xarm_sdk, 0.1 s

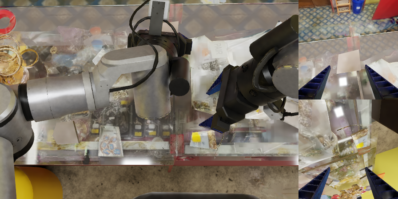R 327 -94 87, -11 39 -92, -94 25 22, 80. L 522 5 60, 69 -9 -72, -12 -99 1, 79. Camera 154 4 893, 24 4 -97, 0 -100 -4
right.set_servo_cartesian([327.4, -93.7, 87.3, 166.7, 19.9, -109.5])
right.set_gripper_position(656)
left.set_servo_cartesian([522.0, 5.2, 59.7, 179.4, -43.9, -6.2])
left.set_gripper_position(647)

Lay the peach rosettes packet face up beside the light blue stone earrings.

right.set_servo_cartesian([327.5, -93.6, 87.3, 166.7, 19.9, -109.6])
right.set_gripper_position(658)
left.set_servo_cartesian([524.9, 3.3, 55.5, 179.5, -44.1, -6.2])
left.set_gripper_position(652)
